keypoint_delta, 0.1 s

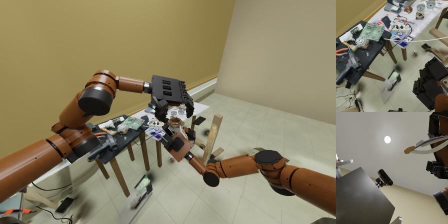R 44 355 421, 0 -93 -36, 99 6 -16, 60, tips -91 -69 153, -124 -147 147, -86 -150 149, -37 -90 42, -19 -109 35. L 20 295 439, -14 97 21, 73 -4 69, 101, tips -94 63 158, -140 168 148, -117 190 145, -36 90 43, -18 109 35. Base. Camera 657, 0 53 85, 100 0 0

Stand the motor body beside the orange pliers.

R500500500505500499496500501t500501501i500500501m499499500r500500500l500500500 L500505500497500497504499503t501501499i500500500m500500500r500500499l500500500 B500500500
